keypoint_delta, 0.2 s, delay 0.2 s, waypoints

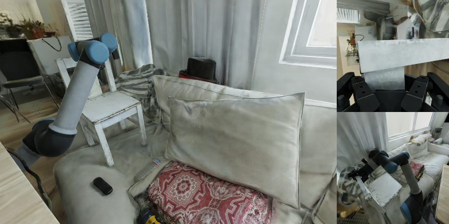R -428 140 988, -58 36 73, 23 93 -28, 0. Camera 592, -3 46 89, 100 7 0

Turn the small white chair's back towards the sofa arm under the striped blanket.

R504507506501503499498495501
